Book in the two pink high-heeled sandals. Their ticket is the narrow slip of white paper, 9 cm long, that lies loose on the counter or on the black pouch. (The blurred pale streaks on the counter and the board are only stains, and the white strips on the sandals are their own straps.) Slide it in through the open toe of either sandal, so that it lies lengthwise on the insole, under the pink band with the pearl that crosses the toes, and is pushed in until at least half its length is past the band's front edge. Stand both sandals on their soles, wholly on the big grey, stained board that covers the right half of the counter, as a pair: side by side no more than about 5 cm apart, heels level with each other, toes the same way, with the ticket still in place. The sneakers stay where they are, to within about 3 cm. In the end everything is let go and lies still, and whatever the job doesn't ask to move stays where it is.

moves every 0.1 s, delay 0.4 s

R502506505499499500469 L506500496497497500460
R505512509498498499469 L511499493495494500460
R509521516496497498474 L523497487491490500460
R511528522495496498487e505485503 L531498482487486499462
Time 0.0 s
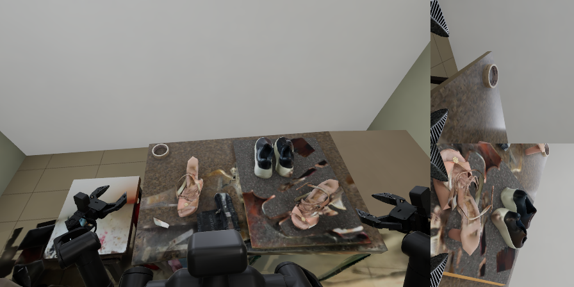C548 R630692348457558569584496555094e624704253 L384728386534527590594499465095e404747268

R512533525494496498500e506481505 L539495478493487501478
R509523513495498499500 L527489485493491501488
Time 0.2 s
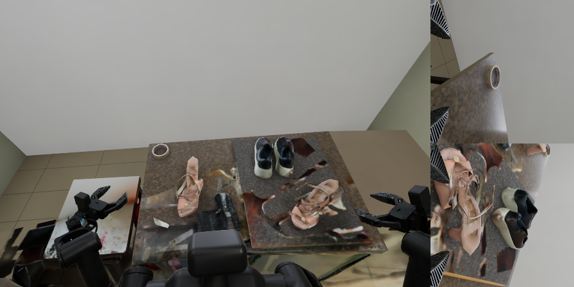C548 R631693349457559568583496556083e624704253 L385728385531530590595497469084e404747268

R502509503 L514497496491496498500e440459479
R506515511497498499500 L514494485483485498500e413432474
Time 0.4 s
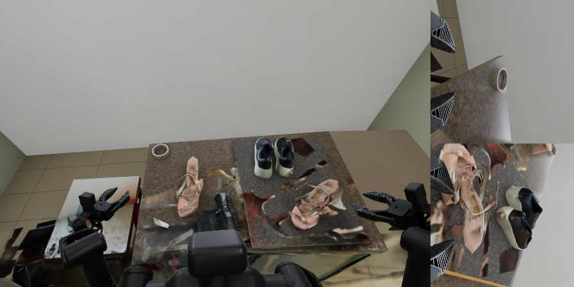C548 R633697353456561566581496558065e625702255 L389730381522538590598494479055e405748268

R508527520495497498500 L531491471476477497500e402407466
R507534523494497498500 L546489454470469495500e396384471
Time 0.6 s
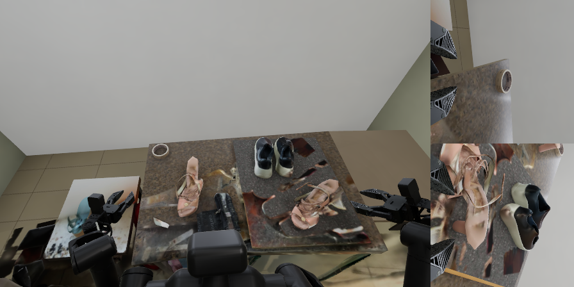C548 R635703357456564563580497560064e626699255 L396729378515541590599495486041e406749269

R502534524496497499500e504488513 L554496438462460490500e396366485
R498536524496497499500e504489513 L558512422453451485500e398341506
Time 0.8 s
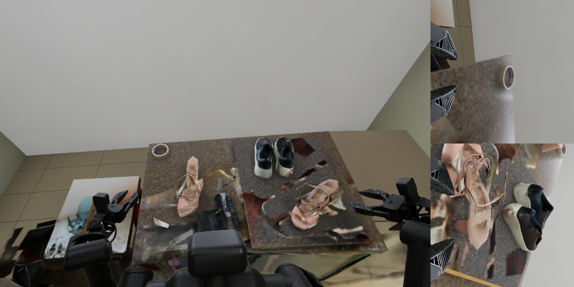C548 R636705358455565561579497561064e626698256 L398730379514543589599495487039e403747267

R494535518496499499500 L556537408443443480500e407302529
R490530516 L551568397432438478500e435245559
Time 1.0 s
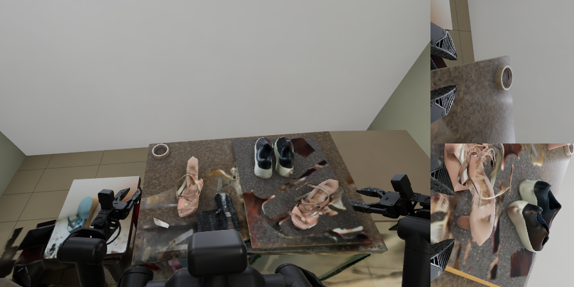C548 R638710363455568558578498563064e627696259 L402727382510542590599499489039e396742265

R491519511 L550596391426434476500e482228600
R492512507 L552609389424431477500e524249635
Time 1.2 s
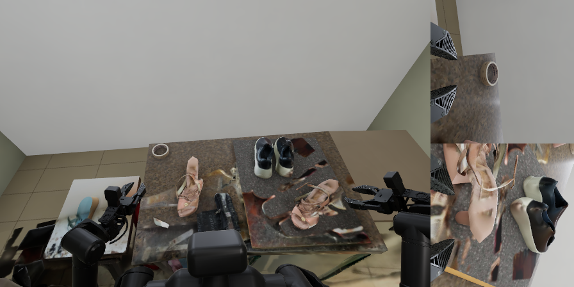C548 R638717368454569556577498564064e628695262 L409716384507535593600501492039e387733263

R495505504 L537617388426427480500e554289652
R498501501 L517621389429421486500e577340661
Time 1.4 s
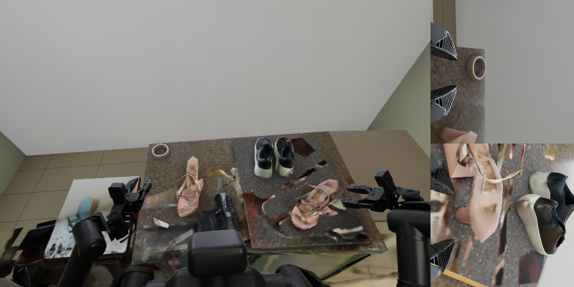C548 R637724372455570555577500564064e628694264 L417707382502535594600492501039e376717262

L506618394435422491500e586393659
L508610401442428494500e588439654
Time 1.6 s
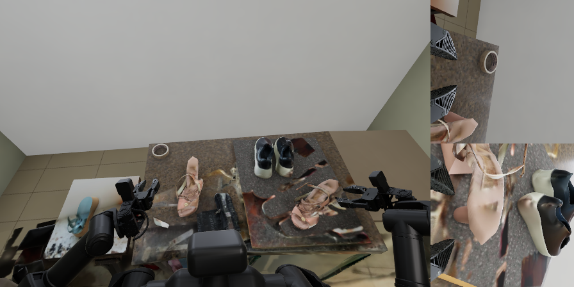C548 R635727374454571554577500564064e628694264 L429707378501547588598480510039e368697266

L512595410452441496500e580475635
L518576422462455498500e568501610
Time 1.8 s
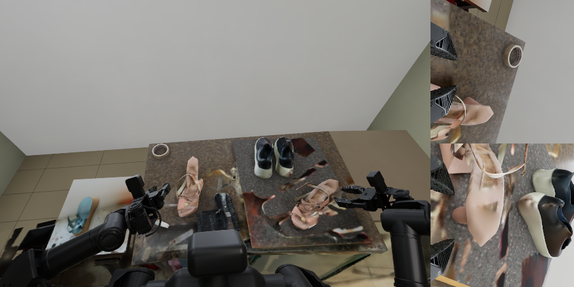C548 R635728374454571554576500564064e628694264 L438712373498562579593472524039e368676276

L518552441474471499500e550512576
L516528466486487499500e528513540
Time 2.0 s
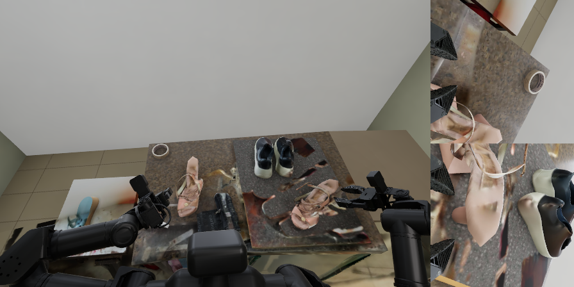C548 R635728374454571554576500565064e628694264 L438720368485576563582474551039e373661288

L508508491496498500500
hold
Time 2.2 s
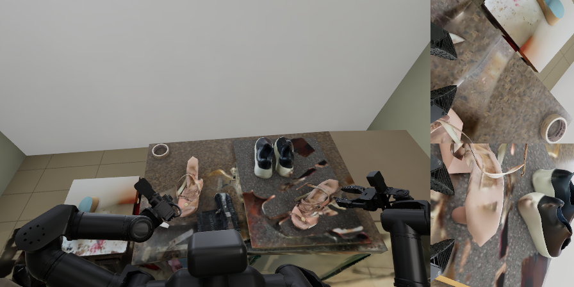C548 R635728374454571554576500565064e628694264 L437732358473588540564486576039e382655304

hold
hold
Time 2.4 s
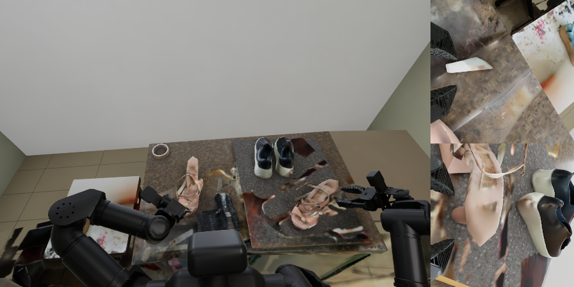C548 R635728374454571554576500565064e628694264 L440741347468593520549498587039e391657316

hold
R496506504 L498507500500498500500
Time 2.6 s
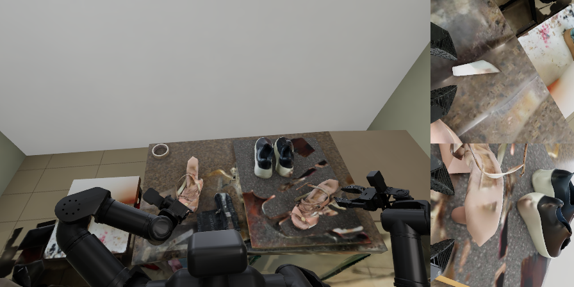C548 R635728374454571554576500565064e628694264 L441742346468593518549500587039e392658318

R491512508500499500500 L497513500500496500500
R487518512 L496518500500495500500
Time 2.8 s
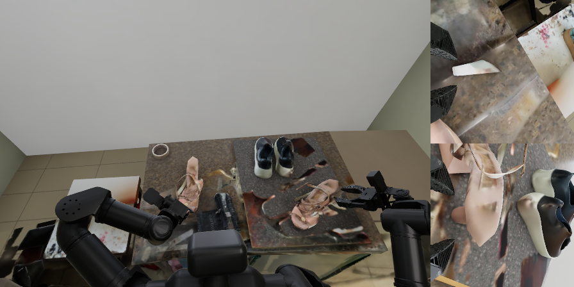C548 R635728374454571554576500565064e628694264 L441742346467593518549500587039e393658319

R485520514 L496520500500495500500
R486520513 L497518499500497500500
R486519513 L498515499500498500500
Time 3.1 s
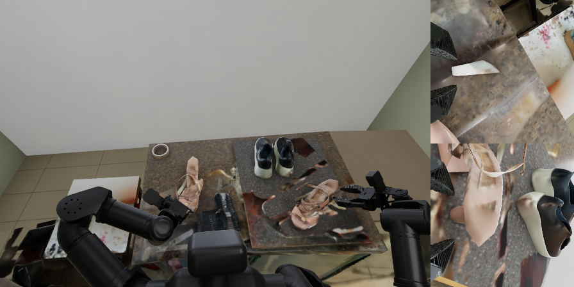C548 R634729376454570554576500565064e628694265 L441743346467593518547500588039e393658319

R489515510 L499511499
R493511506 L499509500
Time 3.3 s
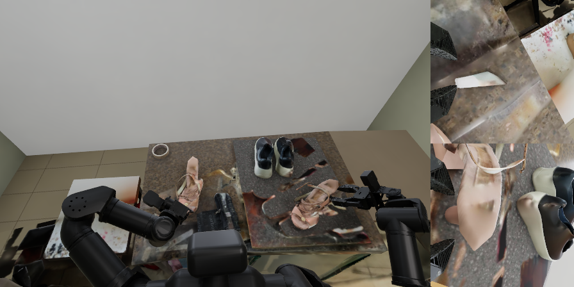C548 R631733378454570554576500565064e629694266 L440747346467593517543499590039e394660321

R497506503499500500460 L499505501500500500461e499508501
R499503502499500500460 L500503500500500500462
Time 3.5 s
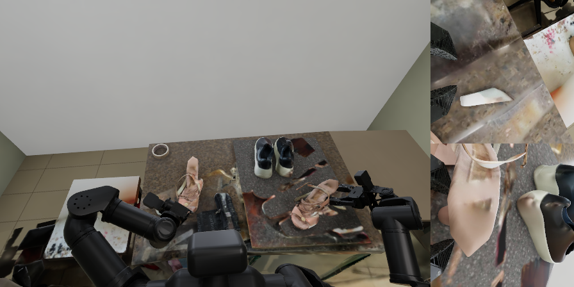C548 R628737381454570554576500565064e629694267 L440750346467593516541499591039e395662323

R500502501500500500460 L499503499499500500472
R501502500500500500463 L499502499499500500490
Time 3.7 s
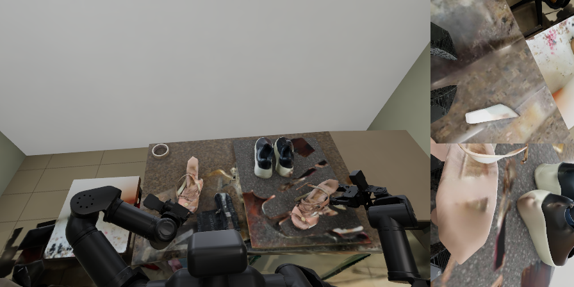C548 R626740383454570554576500565064e629694269 L439752346466593516541499591039e395664323

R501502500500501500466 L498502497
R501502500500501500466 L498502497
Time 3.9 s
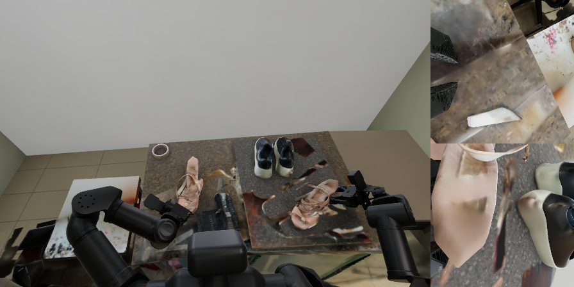C548 R626741384453571553575500566046e629694269 L440752346466593516541499591019e395665324

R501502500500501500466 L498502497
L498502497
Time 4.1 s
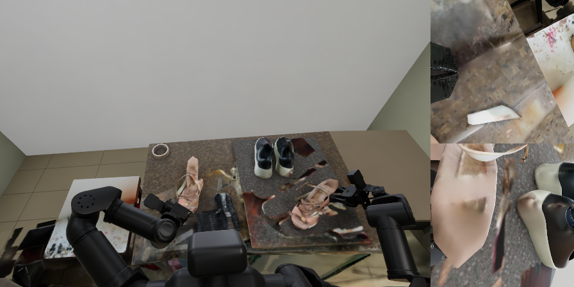C548 R626740384453571553575500566034e629694269 L440752347467593517541498591000e395665323

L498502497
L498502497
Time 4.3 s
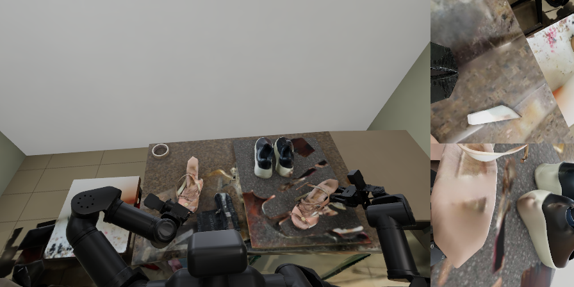C548 R626740384453570553575500566034e629694269 L440752347467593517541498591000e395665323

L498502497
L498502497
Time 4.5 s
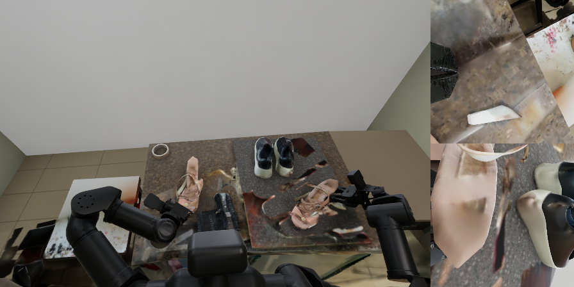C548 R626741384453570554576500566034e629694269 L440752347467593516541498591000e395665323

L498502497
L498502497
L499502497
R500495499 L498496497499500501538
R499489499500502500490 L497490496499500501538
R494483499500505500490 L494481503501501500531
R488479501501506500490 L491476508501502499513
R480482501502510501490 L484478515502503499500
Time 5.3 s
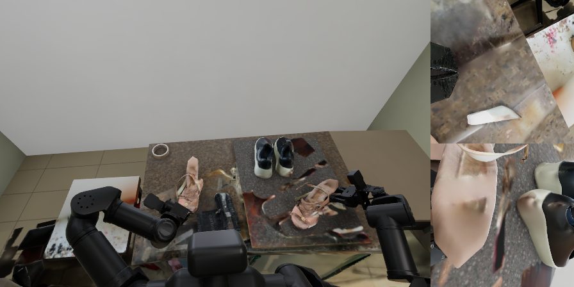C548 R626741384454571554576500565034e629694269 L439752347466593516541499591003e395665323

R476487500502515501490 L478482521502504500500
R470489499502518501490 L478487520502503500500
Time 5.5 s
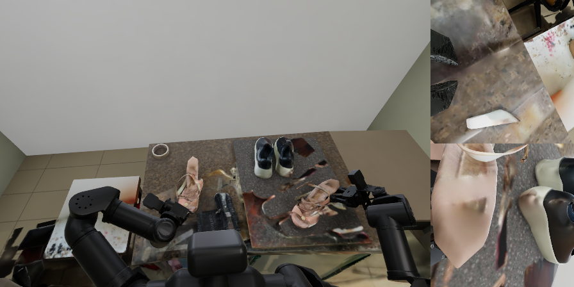C548 R627740383456572554578501562034e629694269 L438750346466593514541501591029e394663322

R468488500503520500490 L481490518502502500500
R467487500504519500490 L486493513
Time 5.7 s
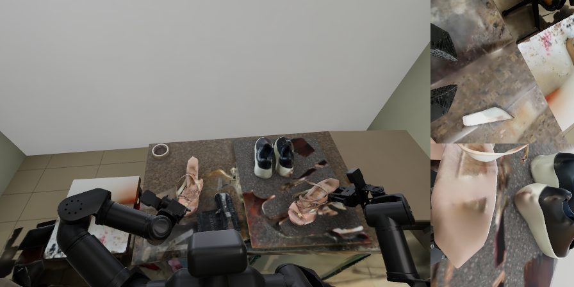C548 R625737383461572557583501556034e628695267 L436746347466593515543501590037e389661317

R468485503504518501490 L490494510501501500500
R472486505505516502490 L496496506
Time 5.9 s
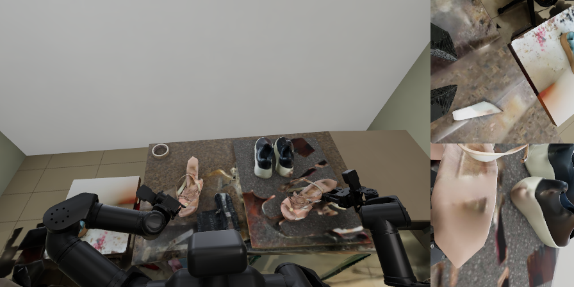C548 R621737383470573562590501543034e628699266 L432743351467593516546501589037e384660311

R474488505505514502490 L498498504
R479498503503511502490e504491487 L500499502
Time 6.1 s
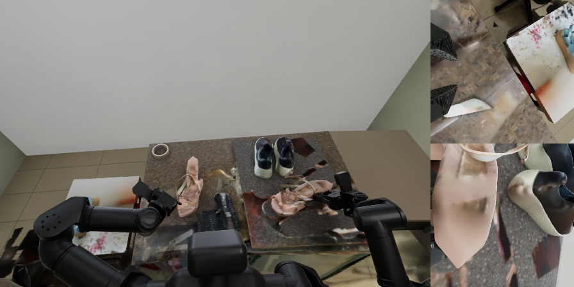C548 R616738381481573565596500528034e626705267 L429742354467593517548501588037e382661307

R485509501502508502490e507485479 L500498502
R494518495 L500498502e501494498
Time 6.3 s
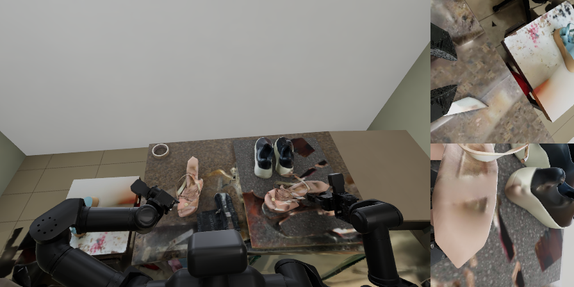C548 R612738381489573567599499517034e623711271 L427741355467593517548501588037e380661305

R496512498 L500498502e501494498
R496502501 L500498501
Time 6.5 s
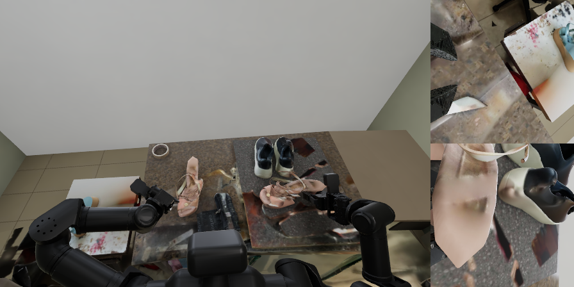C548 R608736383495570571600500508034e622714272 L427741355467593517548501588037e380661305

R496500500e502495498
R496500500e503494498
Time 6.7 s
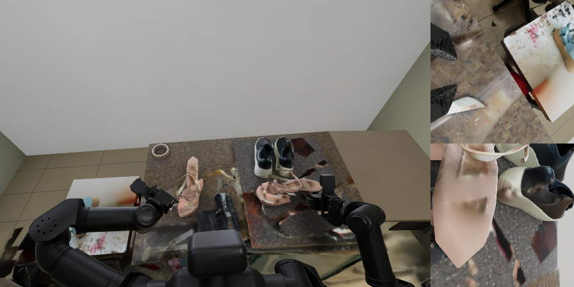C548 R606739382498570571600500503034e623712268 L427741355467593517548501588037e380661305

R497500499
R497500499
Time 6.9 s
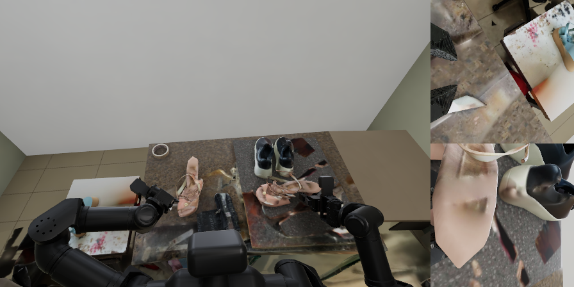C548 R606741382498570571600500503034e623712267 L427741356467593518548500588037e380660305

R496500499
R497500499
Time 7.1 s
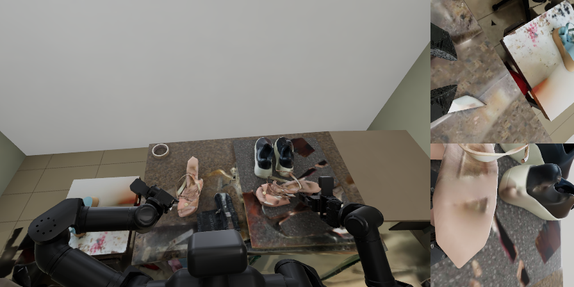C548 R606741383498570571600500502034e623712267 L427740356467593518548500588037e381660305

R497500499
R497500500
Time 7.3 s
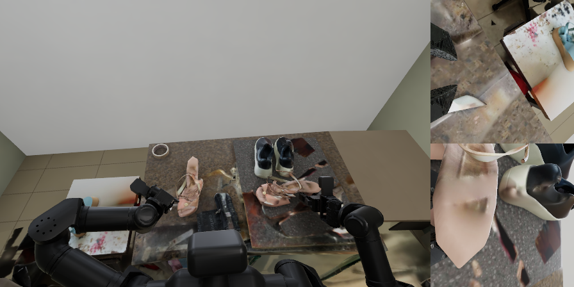C548 R606741383498570571600500503034e623711266 L427740356467593518548500588037e381659305

R498500500
hold
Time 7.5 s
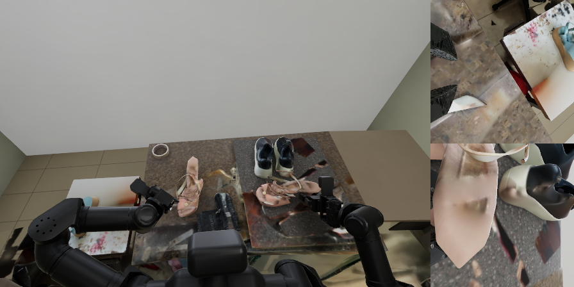C548 R606741382498570571600500503034e623711266 L427740356467593518548500588037e381659305

hold
hold
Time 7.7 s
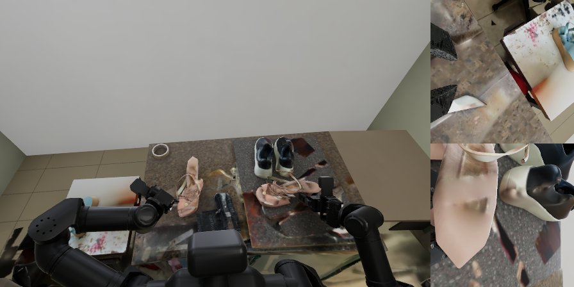C548 R606741382498570571600500503034e623711266 L427740356467593518548500588037e381659305

hold
R500499500500500500531
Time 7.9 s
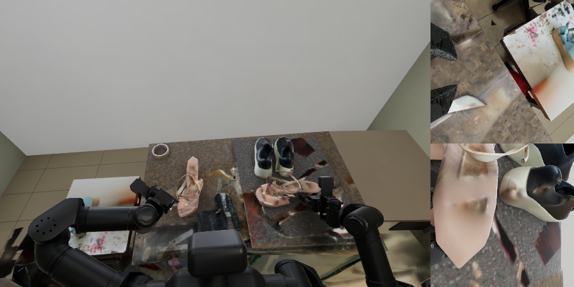C548 R606741382498570571600500503034e623711266 L427740356467593518548500588037e381659305

R500499499500500500531
R501498499500500500527
R503497500500501499512e504491497
R503492494e504490493
R505488487
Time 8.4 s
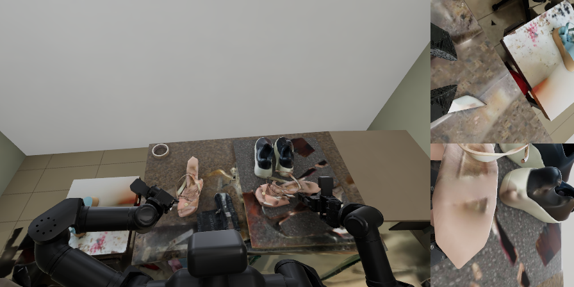C548 R605741382497570571600501504044e623711266 L427740356467593518548500588037e381659305

R506477478
R506469472
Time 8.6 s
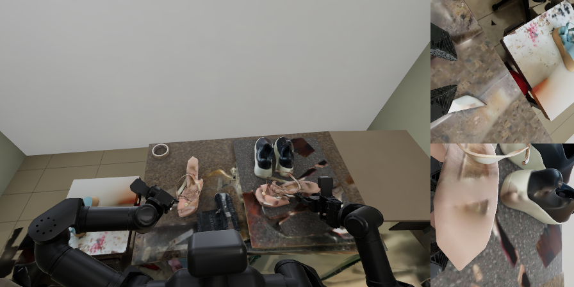C548 R604740382496570571600501504061e624710266 L427740356467593518548500588037e381659305

R502463472501499499500e503483481
R497462472501498499500e505477481
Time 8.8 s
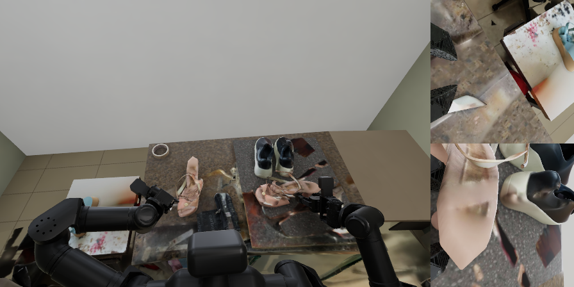C548 R604739380496571571600501504063e624709264 L427740356467593518548500588037e381659305

R483460475500494498500
R469457479500491498500
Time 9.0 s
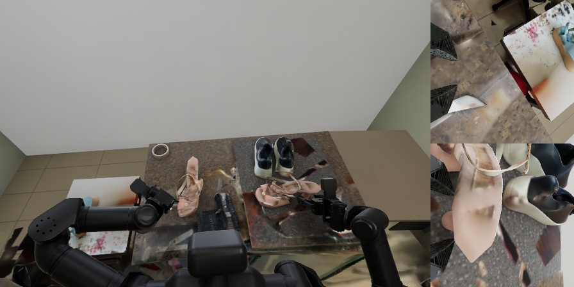C548 R604734375496571570600501504063e624708262 L427740356467593518548500588037e381659305

R449462494501485497500
R435470506501480498500
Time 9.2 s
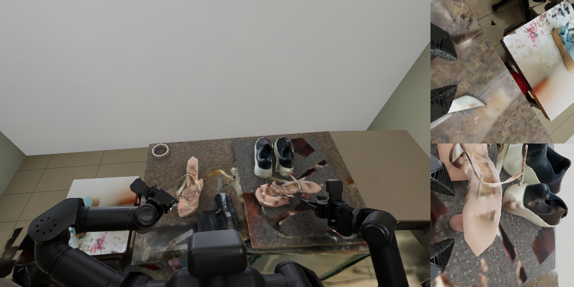C548 R602726369494570571600502506063e625704259 L427740356467593518548500588037e381659305

R439484514501480498500e507466534
R451494520501484498500e504471531
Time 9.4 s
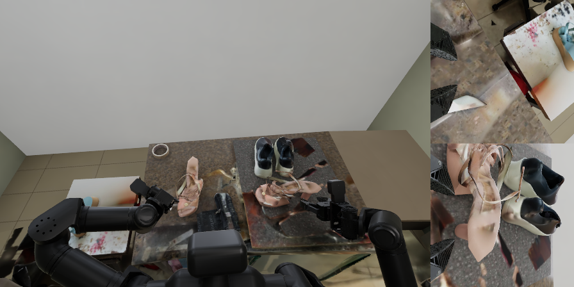C548 R597718363490571570599503512063e626699258 L427740356467593518548500588037e381659305

R452504522500484498500
R449508526500482499500
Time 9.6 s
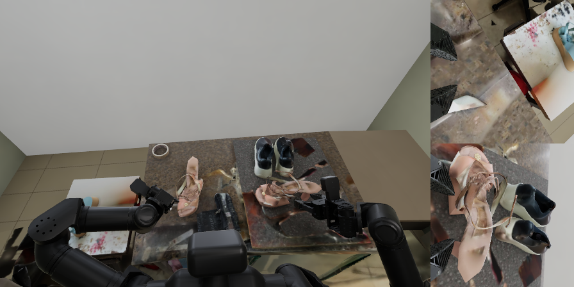C548 R585711363482571568597502524063e628693262 L427740356467593518548500588037e381659305

R445510531500481499500
R442512534501480499500
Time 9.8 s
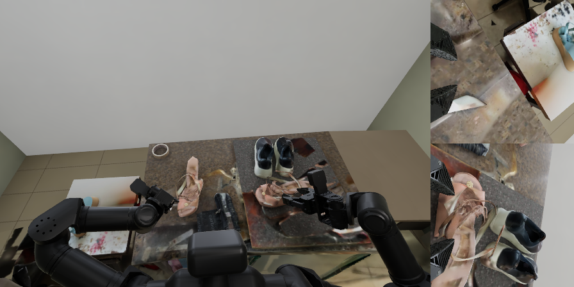C548 R572708366473570566593501537063e630686269 L427740356467593518548500588037e381659305

R440516535500479498500
R440518535499479498500
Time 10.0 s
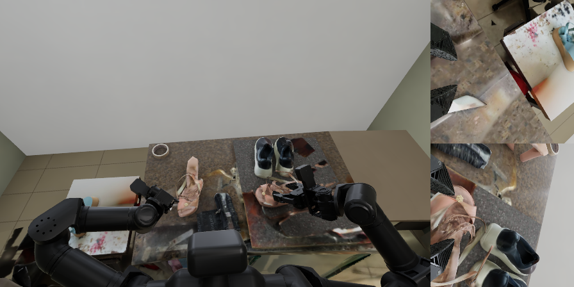C548 R562709371465570562587501549063e630681277 L427740356467593518548500588037e381659305

R439518536499479499500
R439519535499479499500
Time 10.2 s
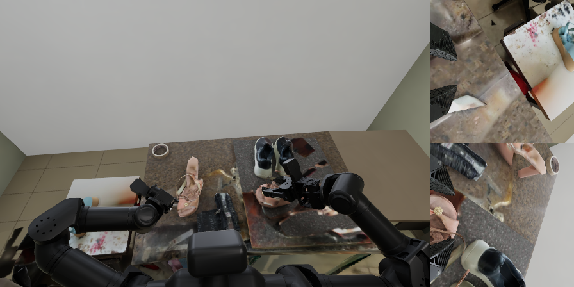C548 R550711378456570557579501561063e629675286 L427740356467593518548500588037e381659305

R440520535500480498500
R439519536500480498500
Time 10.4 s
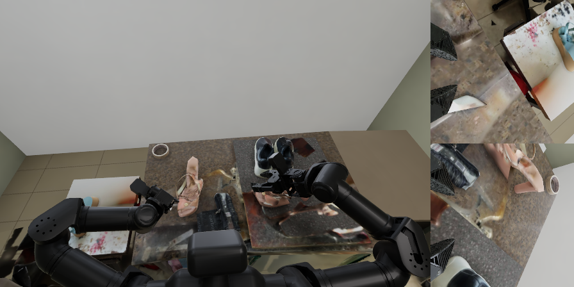C548 R538714386448570549569500572063e625669297 L427740356467593518548500588037e381659305

R443519533500481499500
R446518531500483499500
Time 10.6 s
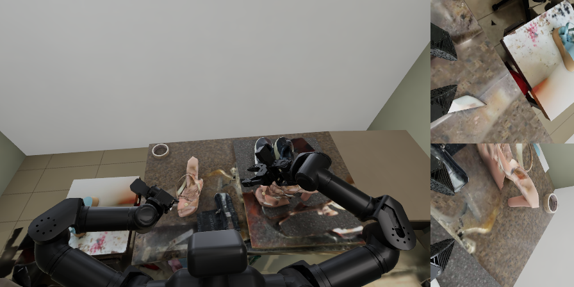C548 R525717393441570540556501583063e618664309 L427740356467593518548500588037e381659305

R449520529500485499500
R448519528500485500500
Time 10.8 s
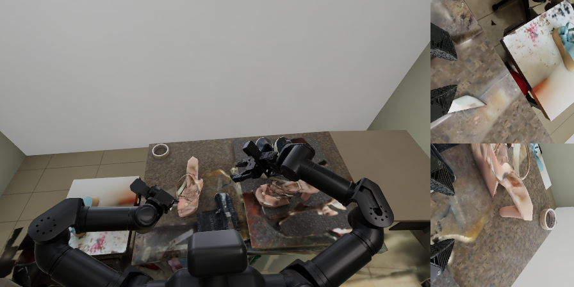C548 R513720401436570531543500590063e609662321 L427740356467593518548500588037e381659305

R454522523500487500500
R459523520501490499500
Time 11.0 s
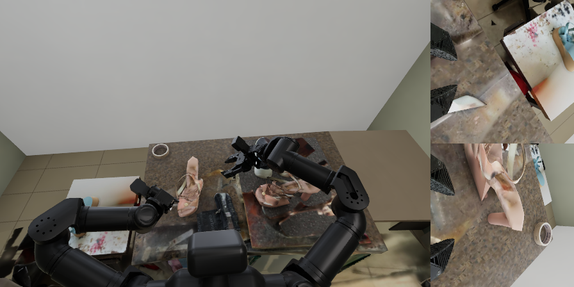C548 R502723407432570521530500595063e599662331 L427740356467593518548500588037e381659305

R473517513500494499500
R483511507500497500500
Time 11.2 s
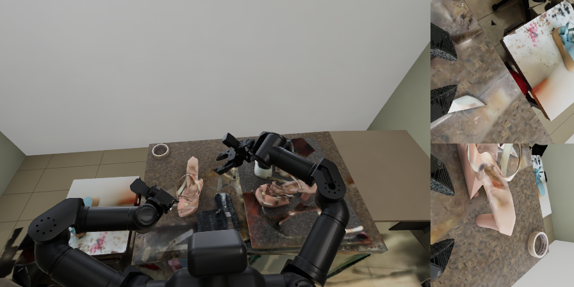C548 R492726413430570513518500598063e587664339 L427740356467593518548500588037e381659305

R493504506
R498501503
